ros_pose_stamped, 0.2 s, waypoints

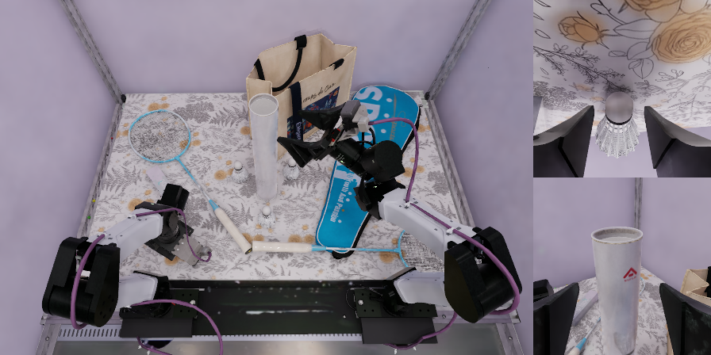R 307 -41 369, 46 81 36, 87 -48 -2, 83. L 195 338 22, 14 22 -96, -86 50 -1, 50. Camera -178 9 961, 51 1 -86, 0 -100 -2
right_pose: {position: {x: 0.3074, y: -0.0409, z: 0.3686}, orientation: {x: -0.490, y: -0.280, z: -0.709, w: 0.424}}
right_gripper: {position: 0.0831}
left_pose: {position: {x: 0.1951, y: 0.3376, z: 0.0215}, orientation: {x: -0.494, y: 0.859, z: 0.060, w: 0.118}}
left_gripper: {position: 0.0495}

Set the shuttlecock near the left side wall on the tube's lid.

right_pose: {position: {x: 0.3067, y: -0.0420, z: 0.3703}, orientation: {x: -0.489, y: -0.279, z: -0.711, w: 0.421}}
right_gripper: {position: 0.0832}
left_pose: {position: {x: 0.1950, y: 0.3376, z: 0.0213}, orientation: {x: -0.494, y: 0.859, z: 0.061, w: 0.118}}
left_gripper: {position: 0.0504}
